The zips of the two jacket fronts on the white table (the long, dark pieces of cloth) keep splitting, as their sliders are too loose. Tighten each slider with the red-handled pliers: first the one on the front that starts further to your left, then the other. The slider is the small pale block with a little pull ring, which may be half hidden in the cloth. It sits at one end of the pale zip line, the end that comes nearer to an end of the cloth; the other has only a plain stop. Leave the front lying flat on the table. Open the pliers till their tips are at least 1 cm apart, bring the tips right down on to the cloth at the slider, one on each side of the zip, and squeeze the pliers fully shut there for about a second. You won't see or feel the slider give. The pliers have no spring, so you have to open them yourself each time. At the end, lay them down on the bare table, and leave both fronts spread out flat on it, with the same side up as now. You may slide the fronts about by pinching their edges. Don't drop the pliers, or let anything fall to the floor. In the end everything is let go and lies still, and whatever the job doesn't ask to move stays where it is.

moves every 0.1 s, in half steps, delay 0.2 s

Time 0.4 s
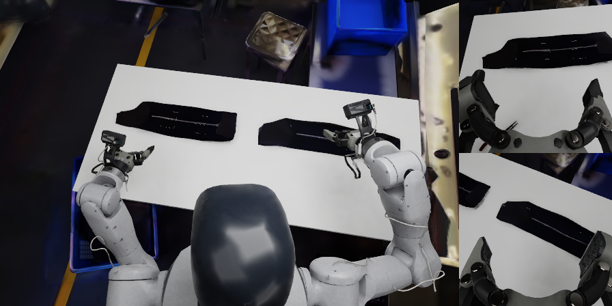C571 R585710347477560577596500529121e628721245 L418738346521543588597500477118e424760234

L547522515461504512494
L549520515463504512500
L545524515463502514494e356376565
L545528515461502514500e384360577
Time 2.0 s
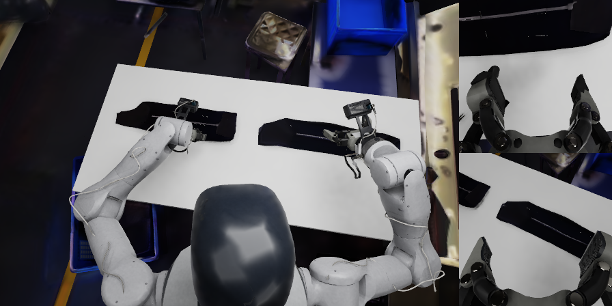C571 R585710347477560577596500529121e628721245 L465760361509592537597500478089e405716284

L565528522500500500494
L563528522e552488529
L563528522500498500494e552484527
L555524523
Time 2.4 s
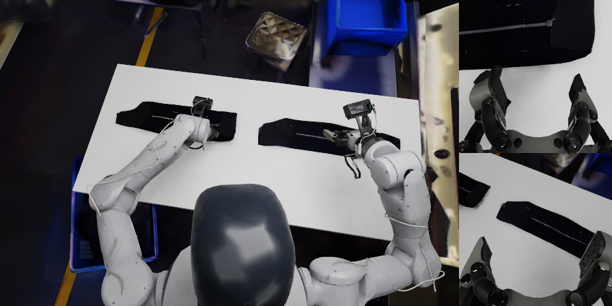C571 R585710347477560577596500529121e628721245 L478766366509592537598499478083e415716290

L537516514
L531514510
L531514512
L533514510
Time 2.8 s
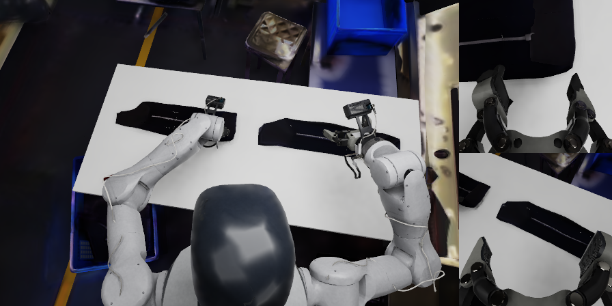C571 R585710347477560577596500529121e628721245 L486769369508592537598500480079e423715293

L525510511e525488511
L516506507e515486509
L510504507500498502495
L512506505500498500495
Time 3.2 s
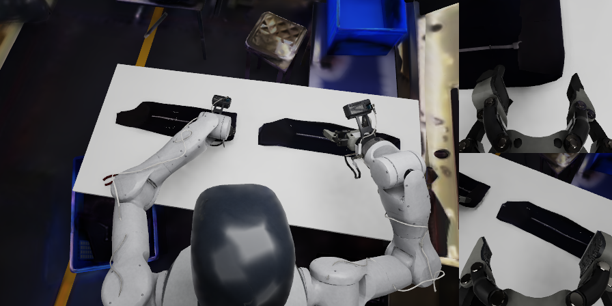C571 R585710347477560577596500529121e628721245 L492772371508592537598500479079e428714295

L514506505
L512506503
L512508503
L512508503
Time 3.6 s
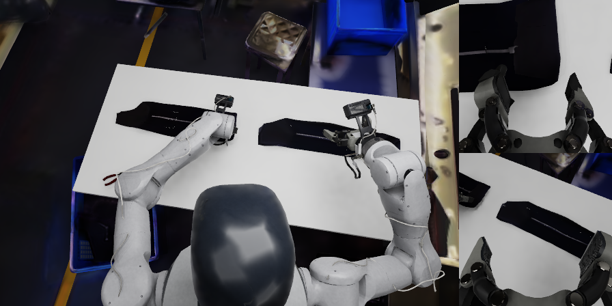C571 R585710347477560577596500529121e628721245 L494773372508592538598500480075e431714296

L508506502
L504504500
hold
hold
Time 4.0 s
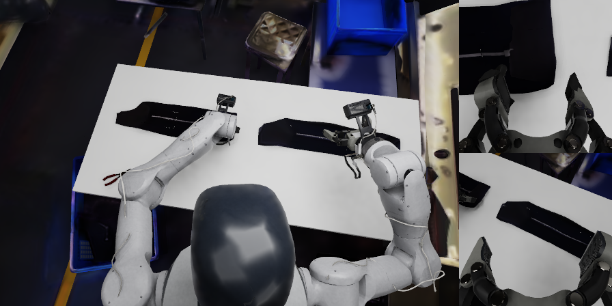C571 R585710347477560577596500529121e628721245 L496773373508592538598500480075e433714296

hold
L500506498
L500508496
L500512496
L500514496
L498514496
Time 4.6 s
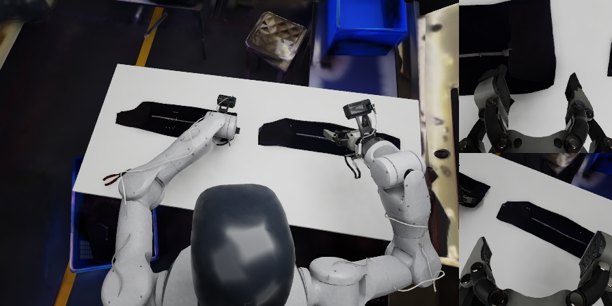C571 R585710347477560577596500529121e628721245 L496774372508592537598500480075e433714296

L498514496
L500514496
L500514496
L500514496
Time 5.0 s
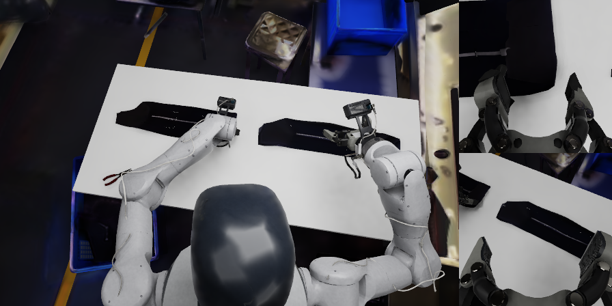C571 R585710347477560577596500529121e628721245 L496777372508592537598500480075e433716295

L500514496
L500512496
L500510498
L500512498
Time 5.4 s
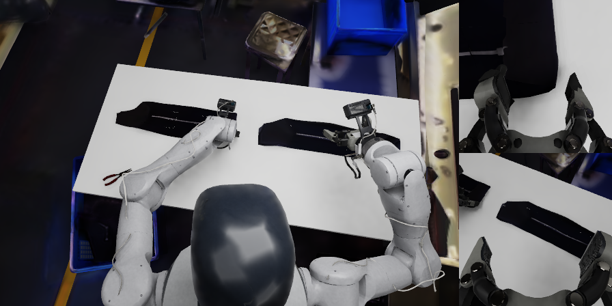C571 R585710347477560577596500529121e628721245 L496780371508592537598500480075e433717295

L500514498
L498514500
L500512500
L500510500
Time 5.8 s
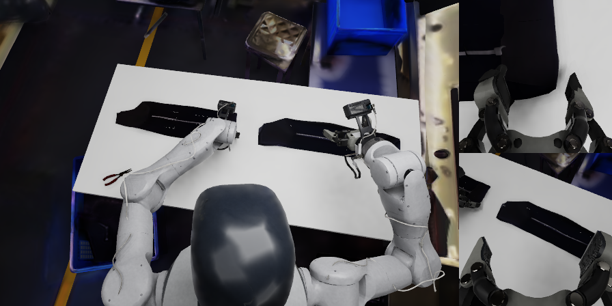C571 R585710347477560577596500529121e628721245 L496782371508592538598500480075e433718294

L500510500
L500510500
L500510498
L500510498
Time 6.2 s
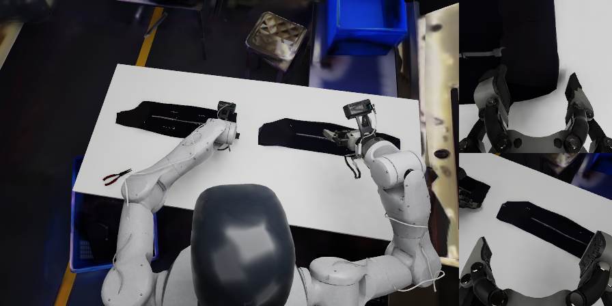C571 R585710347477560577596500529121e628721245 L496784371508592538598500480075e434719294

L500510500
L500510500
L500510500
L498512498
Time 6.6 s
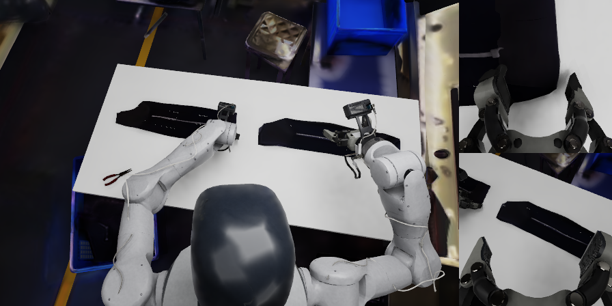C571 R585710347477560577596500529121e628721245 L496785371508592538598500480075e434720294

L500500500
L500500500
hold
hold
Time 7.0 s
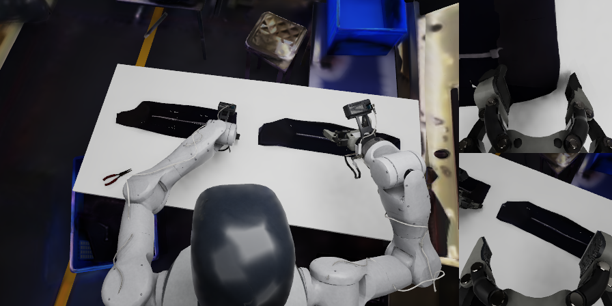C571 R585710347477560577596500529121e628721245 L496786371508592538598500480075e434720294

hold
L500500500500500500483
L500502500500500500483
L500502498500500500487
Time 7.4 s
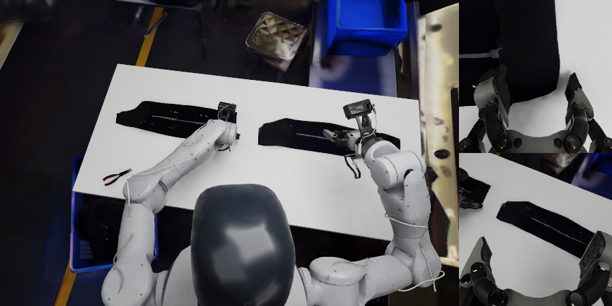C571 R585710347477560577596500529121e628721245 L496785371508592538598500480070e435720294

L498504498500500500494
L498504498
L496504498
L498504498
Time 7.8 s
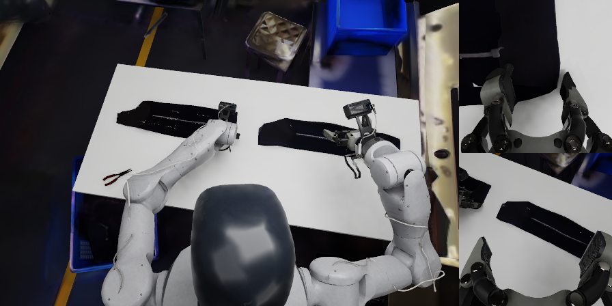C571 R585710347477560577596500529121e628721245 L496785372508592538598500480060e435720294

L498502498
L498502498500500500480
L498502498500500500480
L496504498500498500484
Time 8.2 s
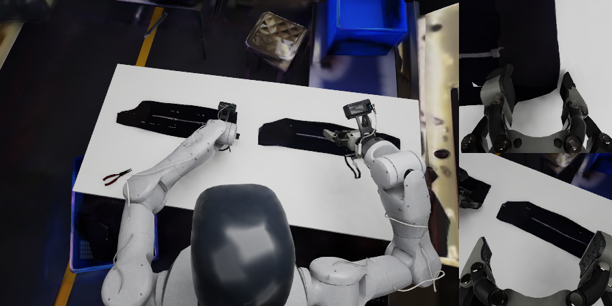C571 R585710347477560577596500529121e628721245 L496785371508592538598500479058e434720294

L494506500498498500491
L496506498498500500494
L496504498498500502495
L496504498500500502495
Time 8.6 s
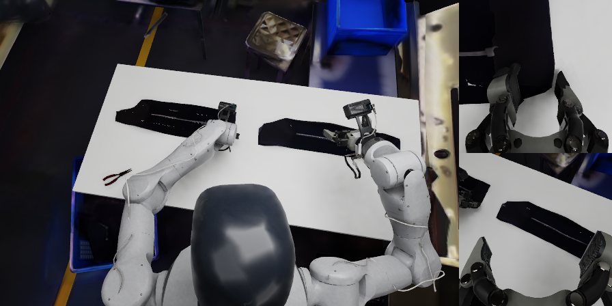C571 R585710347477560577596500529121e628721245 L496785372509592538598499479044e434720294

L498504498
L498502498500498500478
L496502498
L496502498498500500483
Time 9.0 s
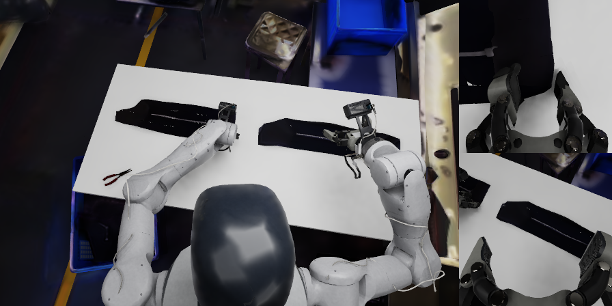C571 R585710347477560577596500529121e628721245 L497785371508592538598500479041e434720294

L494504498498500502492
L496504498
L496502500
hold
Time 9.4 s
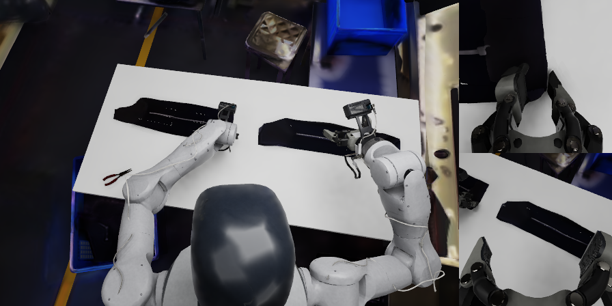C571 R585710347477560577596500529121e628721245 L496785371508592538598500479024e434720294

hold
L498500500500498500483
L498500500500498500483
L498500498500500500488
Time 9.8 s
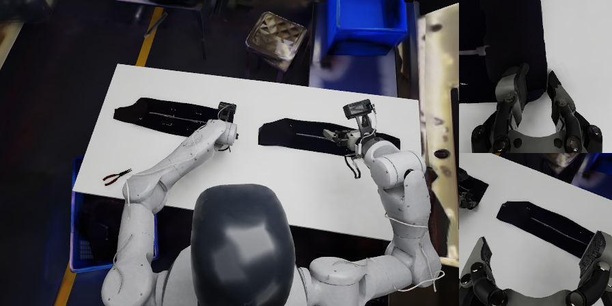C571 R585710347477560577596500529121e628721245 L496785371508592538598500480019e434720294

L498502498500500500494
L500502500500500500495
L502500500500500500495
L502500498500500500487
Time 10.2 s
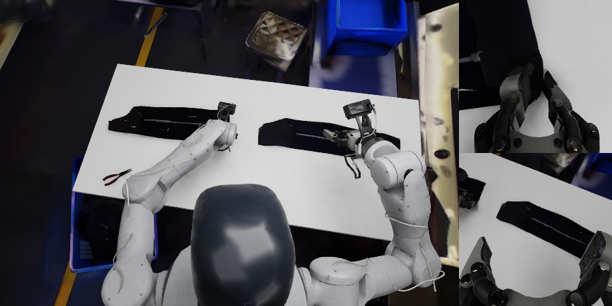C571 R585710347477560577596500529121e628721245 L496785371508592538598500480013e434720294

hold
hold
hold
hold
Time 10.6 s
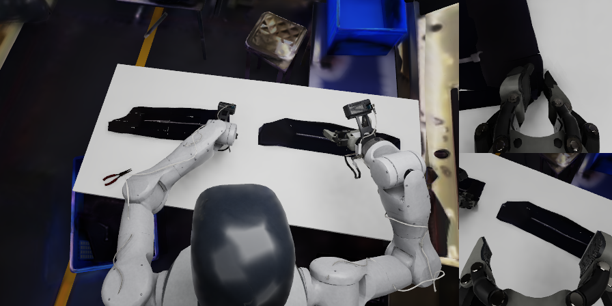C571 R585710347477560577596500529121e628721245 L496785371508592538598500480012e434720294

hold
L500500500
hold
hold
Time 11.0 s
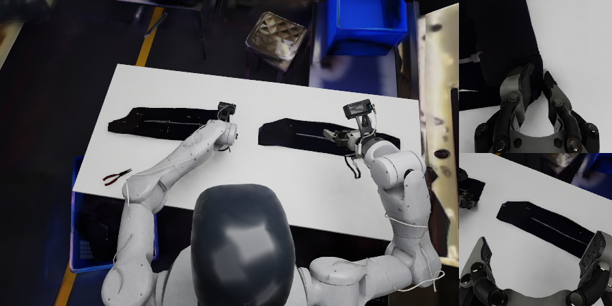C571 R585710347477560577596500529121e628721245 L496785371508592538598500480012e434720294

hold
hold
hold
hold
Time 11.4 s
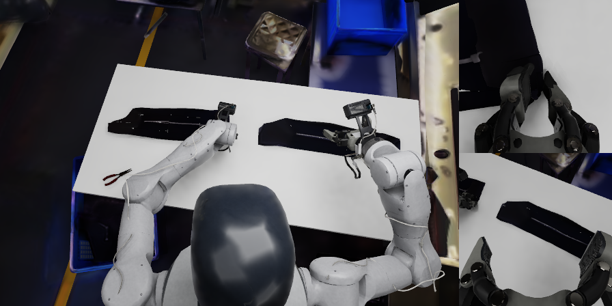C571 R585710347477560577596500529121e628721245 L496785371508592538598500480012e434720294

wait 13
L500496500
L500494500
L502492492500502500490
L505492484500506500490
L508494469500510500490
L509498457502514500490
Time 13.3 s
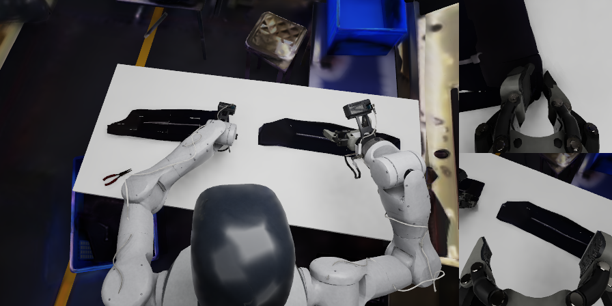C571 R585710347477560577596500529121e628721245 L496784370509592538598500478011e432720293

L509500445502518500490
L508502437500520500490
L506502434500520500490
L506502434500522502490
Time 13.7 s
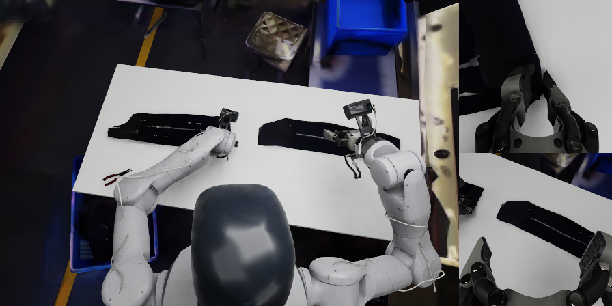C571 R585710347477560577596500529121e628721245 L497784360513592537595500468010e426721291

L502502434500522502490
L500500434500522500490
L496502434500520500490
L496502434500520500490
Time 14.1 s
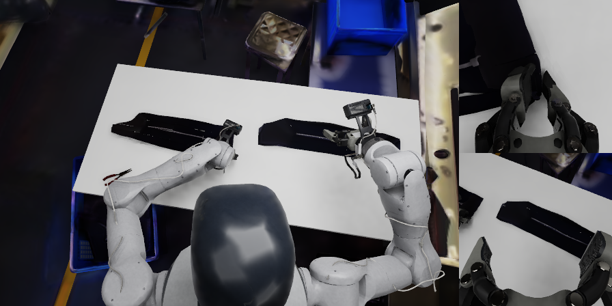C571 R585710347477560577596500529121e628721245 L498784348518592535589500454010e418722288

L494502432500522500490
L492502432500522500490
L488502435500520500490
L486502435500520502490
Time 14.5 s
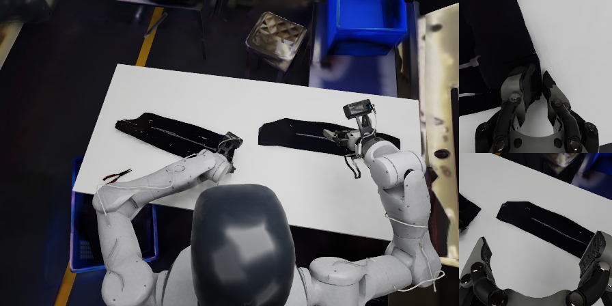C571 R585710347477560577596500529121e628721245 L496784335523592532582500442010e410722285

L482502437500522502490
L482502435500522500490
L480502441500518500490
L483502447498516500490
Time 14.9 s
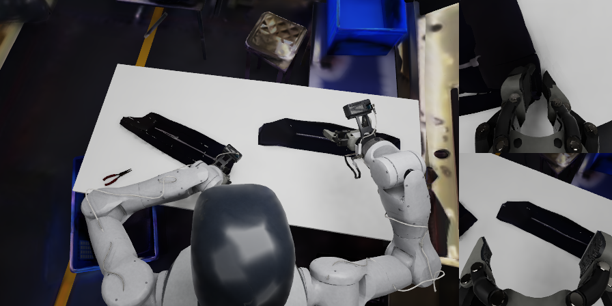C571 R585710347477560577596500529121e628721245 L494784324526592529574500432010e403721281

L486502459498514500490
L486502467500512500490
L488500471500510500490
L491500477500508500490
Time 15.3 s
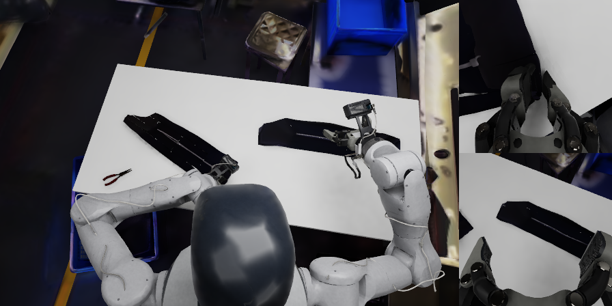C571 R585710347477560577596500529121e628721245 L490784316529592526566500425010e397720277

L493502480
L495502484500504500490
L495502484500504500490
L495504484500506500490
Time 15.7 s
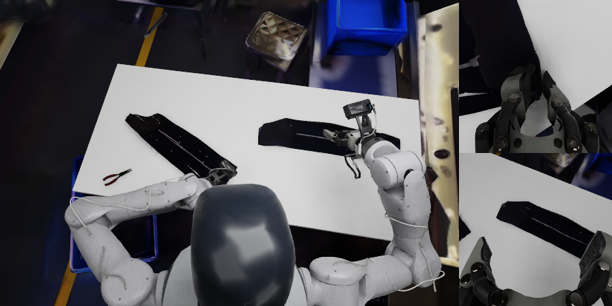C571 R585710347477560577596500529121e628721245 L489784312530592525563500422010e394719274

L495504484500506502490
L495504486
L495504490
L498502494
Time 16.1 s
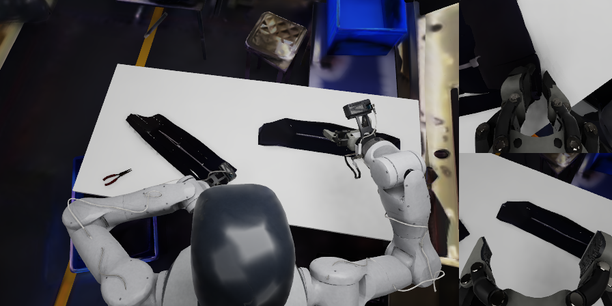C571 R585710347477560577596500529121e628721245 L488784309531592524561500420010e393719273

L500502496
L500502496
L500502496
L500502496
L500502496
L500502496
L500500496500502500514
L500498496500502500511
